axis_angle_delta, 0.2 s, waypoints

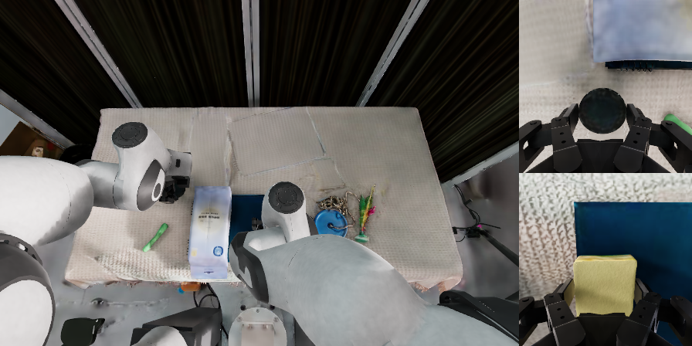R 352 -35 38, 1 1 -100, -6 100 1, 68. L 452 279 66, 1 0 -100, -100 -6 -1, 55. Camera 185 6 879, 38 2 -93, 6 -100 1

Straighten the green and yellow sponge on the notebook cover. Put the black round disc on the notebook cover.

right position: -0.4 0.1 0.1; rotation: 0.17 0.98 -0.04 0.5; gripper: 8.0
left position: -0.7 0.2 0.5; rotation: -0.07 0.19 -0.98 0.7; gripper: 1.5
